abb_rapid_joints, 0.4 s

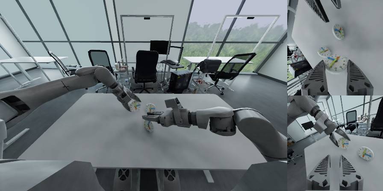R joints -90 -41 11 -154 72 -64 0, 222 7 176, 45 75 -48, 73 -62 -28, 42. L joints 18 65 55 -118 9 -9 -69, 361 97 129, 22 -42 -88, -51 72 -47, 98. Base. Camera -115 25 576, 81 0 -59, 0 -100 0
T_ROB_R: MoveAbsJ [-90.0,-41.1,10.8,-153.9,71.9,-64.0,0.5], vmax, fine, tool0;
T_ROB_R: g_MoveTo 42.1;
T_ROB_L: MoveAbsJ [17.9,65.5,55.1,-117.6,9.2,-9.3,-68.8], vmax, fine, tool0;
T_ROB_L: g_MoveTo 98.1;
Set_base [0.0,0.0,0.0];

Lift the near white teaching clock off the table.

T_ROB_R: MoveAbsJ [-77.6,-62.5,6.1,-155.2,66.2,-61.7,11.6], vmax, fine, tool0;
T_ROB_R: g_MoveTo 68.4;
T_ROB_L: MoveAbsJ [9.6,54.2,63.2,-91.0,10.1,-38.6,-67.3], vmax, fine, tool0;
T_ROB_L: g_MoveTo 68.4;
Set_base [-0.1,0.0,0.0];
